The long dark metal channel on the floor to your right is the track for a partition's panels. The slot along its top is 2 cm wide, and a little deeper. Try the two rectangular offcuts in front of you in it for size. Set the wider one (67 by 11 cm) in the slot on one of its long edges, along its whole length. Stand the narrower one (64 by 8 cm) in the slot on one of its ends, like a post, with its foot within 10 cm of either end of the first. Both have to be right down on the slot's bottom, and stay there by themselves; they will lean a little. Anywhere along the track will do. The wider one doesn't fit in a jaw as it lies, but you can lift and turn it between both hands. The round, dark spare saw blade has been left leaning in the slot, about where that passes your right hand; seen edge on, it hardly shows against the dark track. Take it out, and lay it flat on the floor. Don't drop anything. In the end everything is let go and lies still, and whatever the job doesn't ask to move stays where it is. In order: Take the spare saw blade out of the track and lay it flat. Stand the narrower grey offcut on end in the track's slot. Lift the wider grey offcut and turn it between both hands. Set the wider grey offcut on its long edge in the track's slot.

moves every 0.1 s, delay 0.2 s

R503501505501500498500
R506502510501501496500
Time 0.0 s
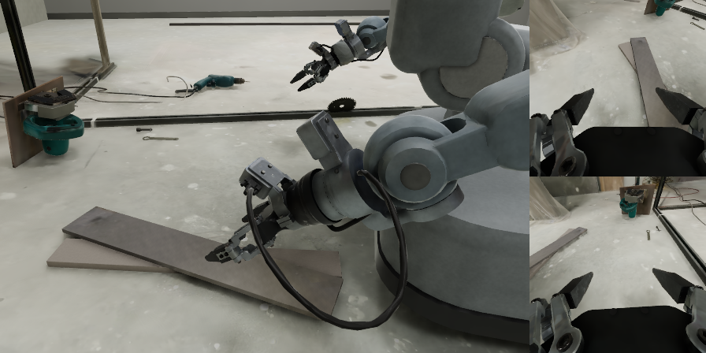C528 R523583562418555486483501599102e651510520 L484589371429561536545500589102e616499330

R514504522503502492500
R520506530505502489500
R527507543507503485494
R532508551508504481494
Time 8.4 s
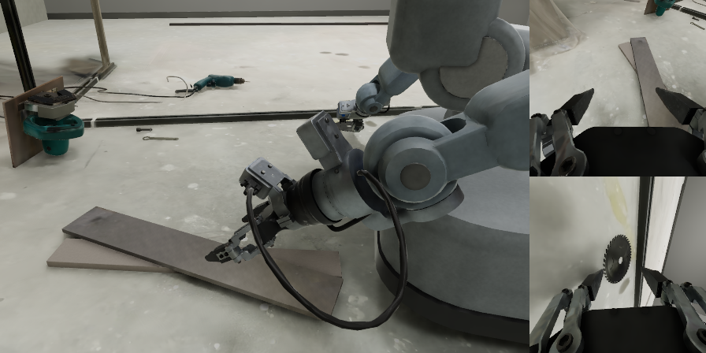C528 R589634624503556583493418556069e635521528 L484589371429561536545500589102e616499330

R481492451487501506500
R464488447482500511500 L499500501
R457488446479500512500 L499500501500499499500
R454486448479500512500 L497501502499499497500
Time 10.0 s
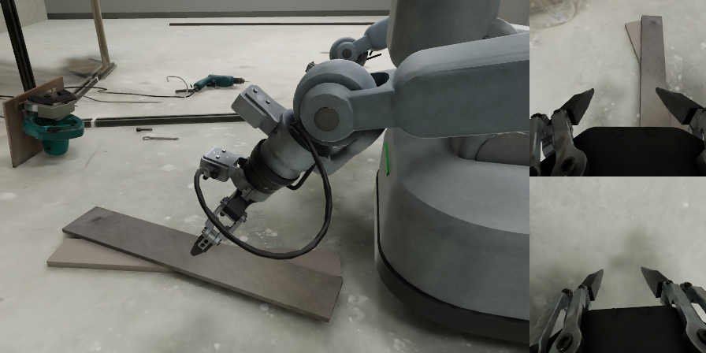C528 R531624537469595498520509598069e635510541 L476592378444580521531497595102e598511326

R461503444485500500500 L490501510497498493500e443484466
R461504444486501500500e461520504 L491502510497498493500
R461505444486501500500 L491503510498498493500
R461505443486500501500 L490503509498498493500e451494489
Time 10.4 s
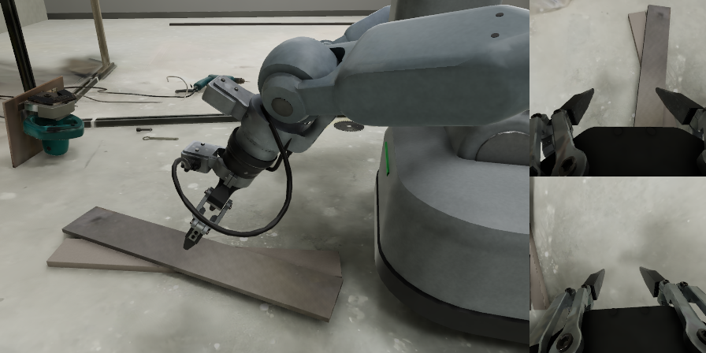C528 R516624514469592478521529593064e620516546 L472593382452586516525496597102e578508316

R461504443485501501500e461522492 L489502507497497493500e451494492
R462504443485501500494e459521490 L489502507497497493500
R461505444486501500494 L489502509497497493500
R461505443486501500493 L489502509497497493500e459500504
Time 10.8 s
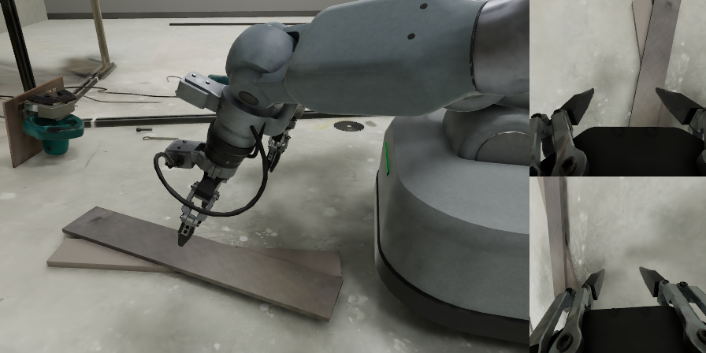C528 R500626491468585459522549585063e605525542 L469594385461592511519496598102e561507314

R462505443485501499500e457519480 L488502508498498493500e459498504
R462505445485501499500e454515481 L487502507497497494500
R461506447486501500500 L488502506497497493500
R462506445486502500495 L490502510498497493500e466500510
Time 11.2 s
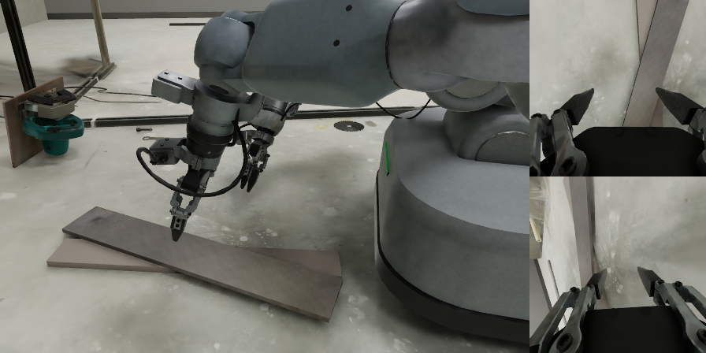C528 R486626469467576444522564574057e592533535 L466595389470595507515497599102e548508316

R463507446487502499495 L488502506497497494500
R468507456489501499495e454503478 L490502505498498495500
R474506465491501499500e457497485 L493501505499498496500e478495506
R483507481495500500500 L495500501499499498500e481490501
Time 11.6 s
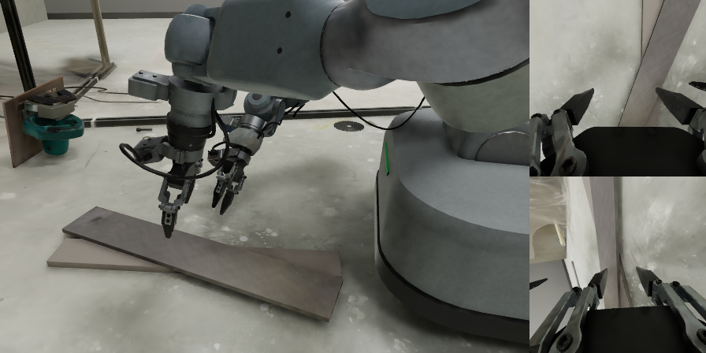C528 R471627446466563430523578558053e575538523 L463596392479598503510499600102e536509321

R491505486497500500500 L496500500498500499500
R496504496
R498502500e494497503 Le495496499
Re495497505 Le496495498
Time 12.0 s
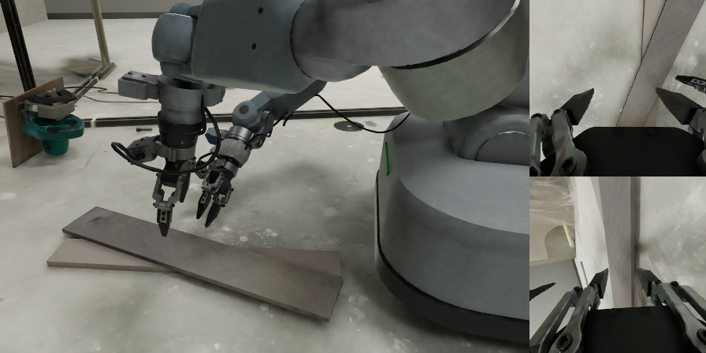C528 R465629438466558426524582552051e564537519 L461596393482598501508500600102e530508322

R500501501
R500502502
hold
hold
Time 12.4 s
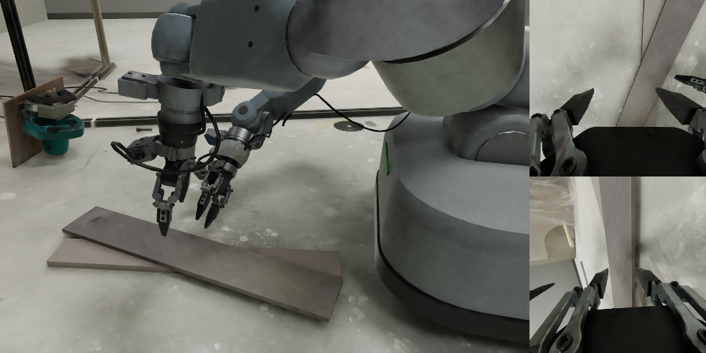C528 R465629438466557426524582552051e563537519 L461596393482598501508500600102e530507322

hold
hold
hold
hold
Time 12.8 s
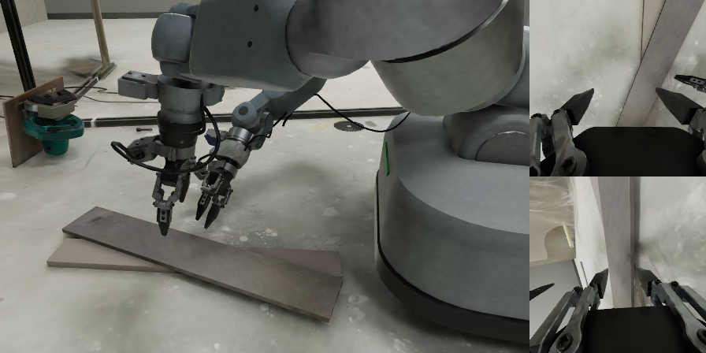C528 R465629438465558426524582552051e563537519 L461596393482598501508500600102e529507322

R500505499500500500491
R500510498500499500491
R499513494500499500490
R497513490500500500494e481495495
R496511489e480494495
R498511490
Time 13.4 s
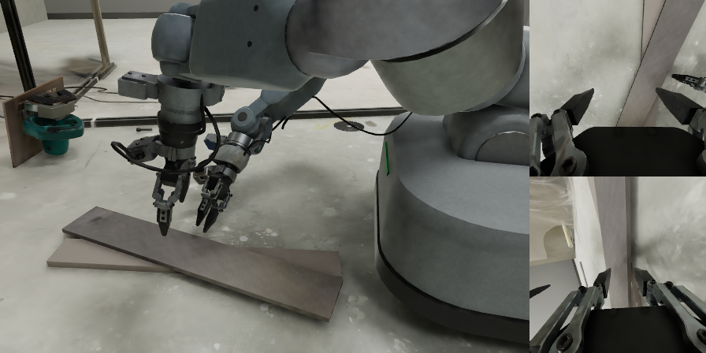C528 R463633436465556425524583551040e560537517 L461596393482598501508500600102e529507322

R497508490
R497507491
R498505493e488496496
R498504494e488495499
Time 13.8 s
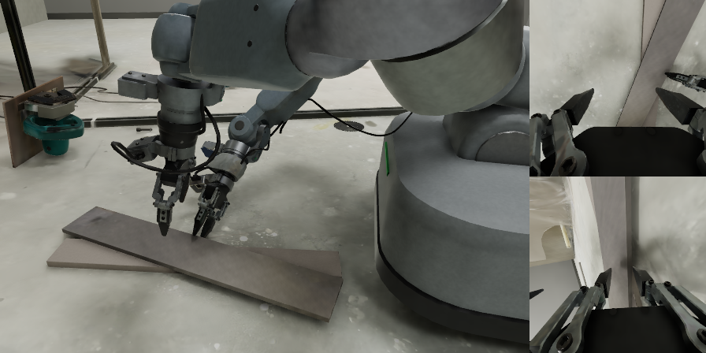C528 R462636433465557426524582552039e554535515 L461596393482598501508500600102e529507322

R500503496
R500503497
R500501496
R500500497
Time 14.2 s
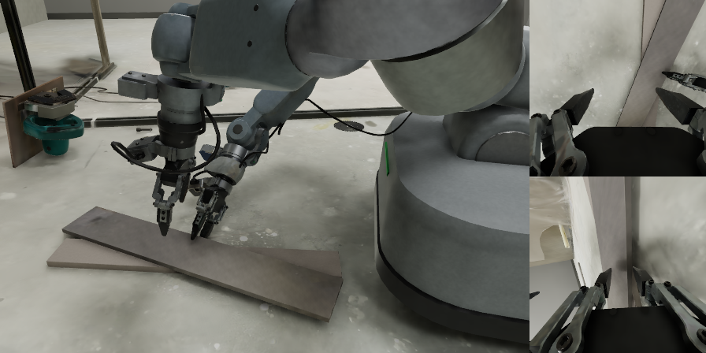C528 R462638432465557426524582552039e551534514 L461596393482598501508500600102e529507322

R500499498
R500499498
R500499498
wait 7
R500499499
R500497498
R500494498501500502495
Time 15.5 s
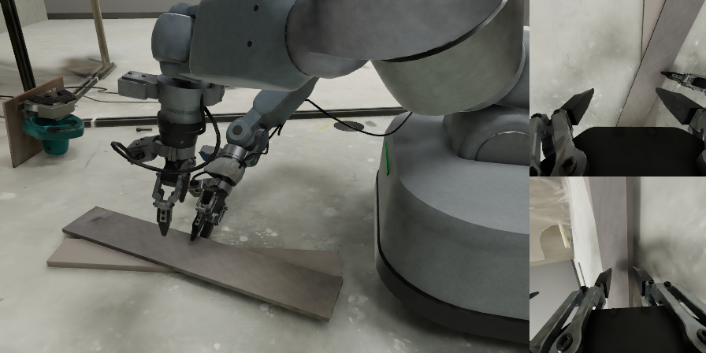C528 R462638431466557426523582552039e551534514 L461596393482598501508500600102e529507322

R500491499501500504495
R500487498500500503493e501495515
R499484496500500501495e499494516
R499481494502499500493
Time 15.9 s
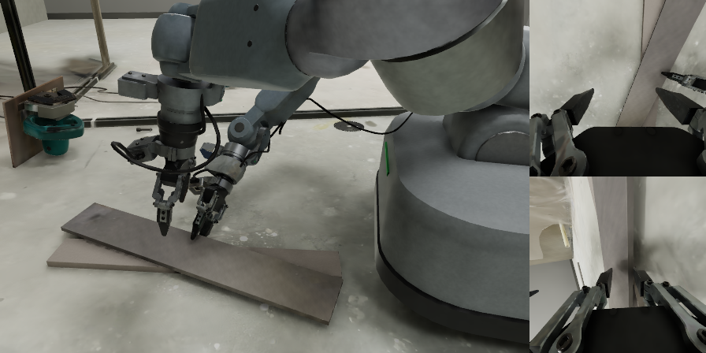C528 R462636431464558427522582554036e553534516 L461596393482598501508500600102e529507322

R497478492503499500495
R496475489505500499493
R494475488506500497495
R492474484508500496493e488493504
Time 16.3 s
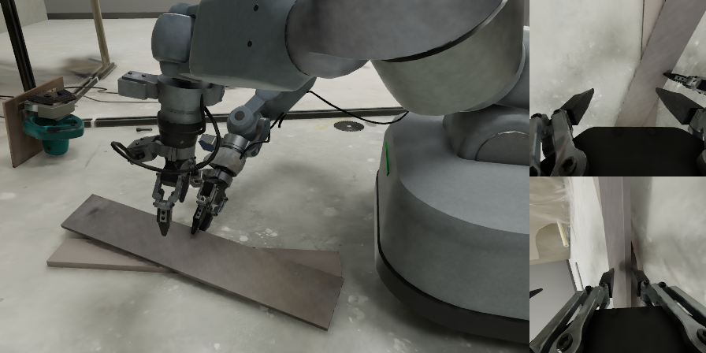C528 R462630430466564431523577560029e552532521 L461596393482598501508500600102e529507322

R492476484511500496495e483492499
R493479483511500497493
R493482482509500497494
R495488487507500497493
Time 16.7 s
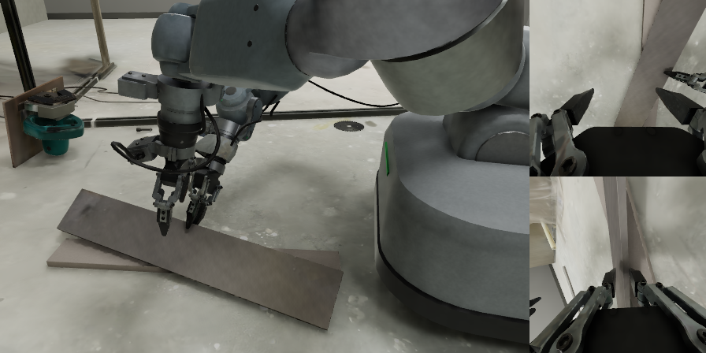C528 R460624426470575441529566569023e549530521 L461596393482598501508500600102e529507322

R495491490506500497495
R497495495503500499482e489495497
R497496496500500500483e494496501
R499500501500500500489
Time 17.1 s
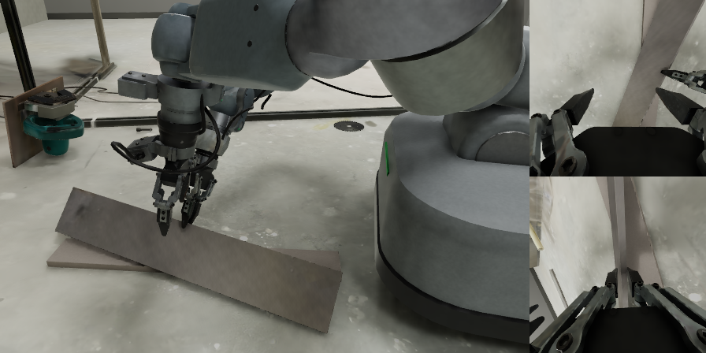C528 R459620421473582449532557576012e544529517 L461596393482598501508500600102e529507322

R500500502500500500489
R500500502500500500489
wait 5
R500497502503500498490
R501494504506500497490
R501490505510500495490
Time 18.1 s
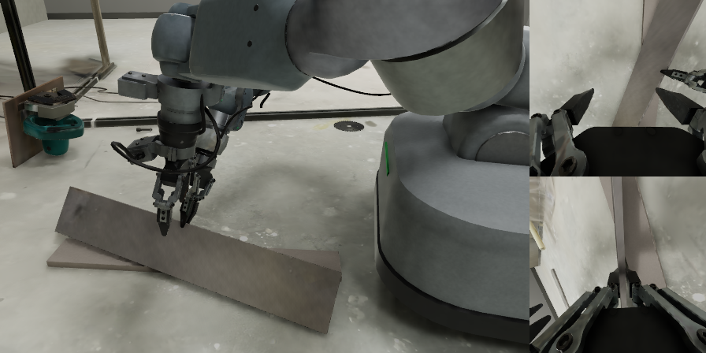C528 R459619422474583450532556576012e542528517 L461596393482598501508500600102e529507322

R502487505512501493490
R501488504514501492490
R500490504514500492490
R499493501511500494490e477487482
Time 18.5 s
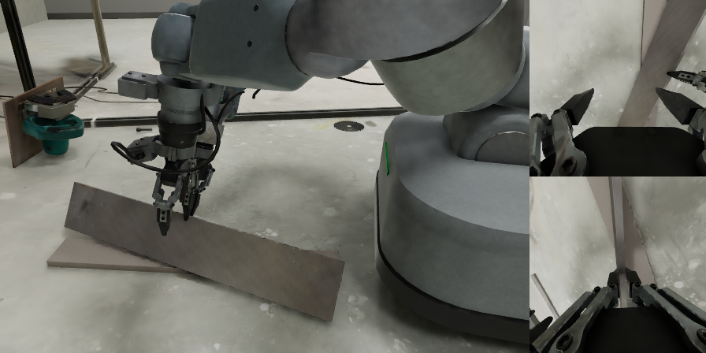C528 R461616426483593466538538584012e537525513 L461596393482598501508500600102e529507322

R499495502509500496490e481488486
R498497501505500498514
R498499498501500500507
R499500498500500500505
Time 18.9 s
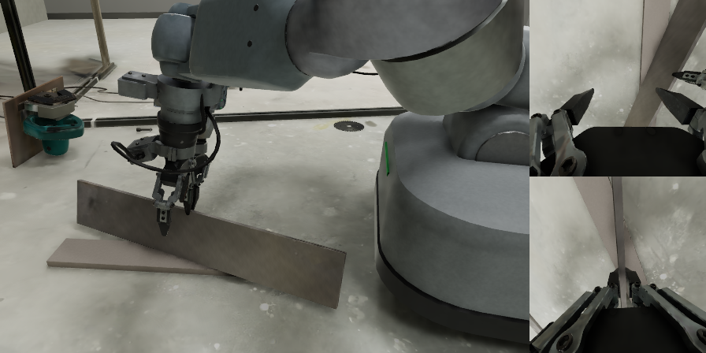C528 R461614427490597478540524588012e530522508 L461596393482598501508500600102e529507322

R500500498
R500500498
R500500497
R500503497
R500506498
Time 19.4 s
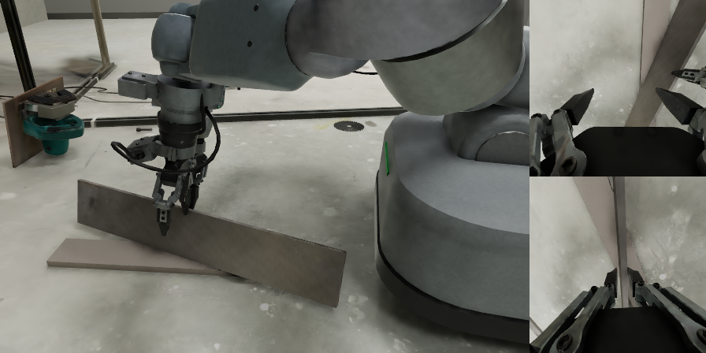C528 R461614427490597478540524588019e530522507 L461596393482598501508500600102e529507322

R500506498
R501506499
R502505499500500500482
R502503499500500500482
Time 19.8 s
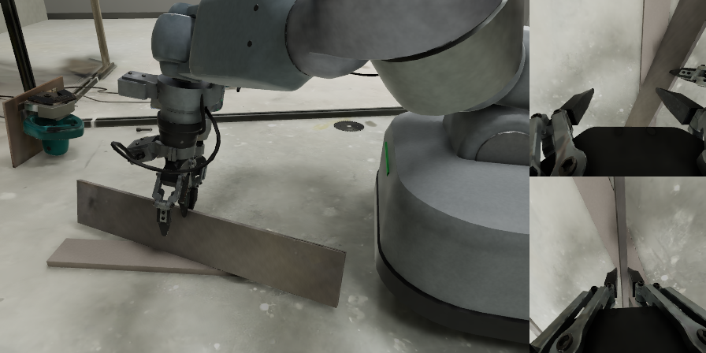C528 R460615426490597478541524588019e529522506 L461596393482598501508500600102e529507322

R502502499500500500489e497497502
R502502499500500500490e497497502
R502502499500499500490
R502502499
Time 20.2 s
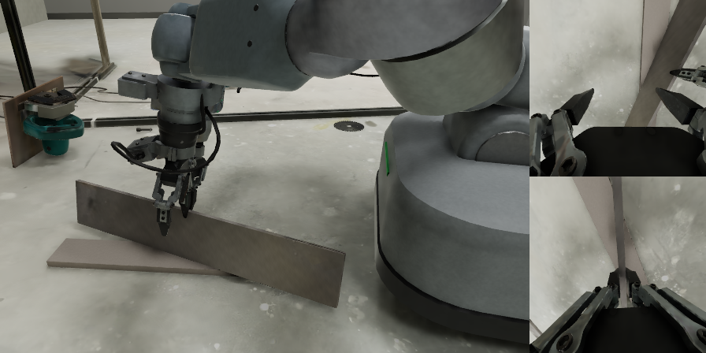C528 R460616426490597479541524588011e529521506 L461596393482598501508500600102e529507322

R502502499
R502502499
R502502499
R502502499
R502502499
R502502499
R502502499
R502502499
R502502499
R502502499
R502502499
R502502499
R505494506498500500490
R508486513496500501490
R509479522494500502490 Le491487495
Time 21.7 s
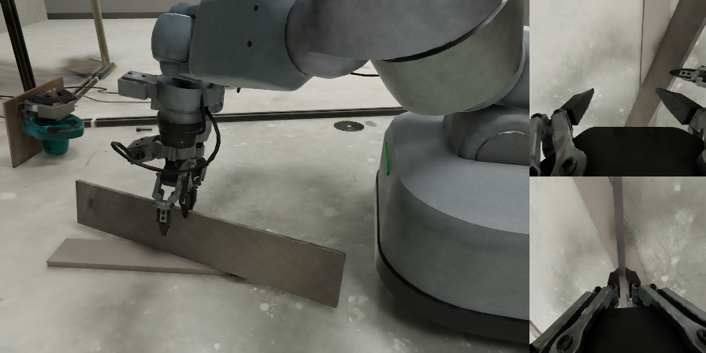C528 R461616427490597478540524588011e530521510 L461596393482598501508500600102e529506322

R508472524492500504490 Le488483494
R511478536497498502490
R514486547502496500490
R513491555505495500490 Le491486496
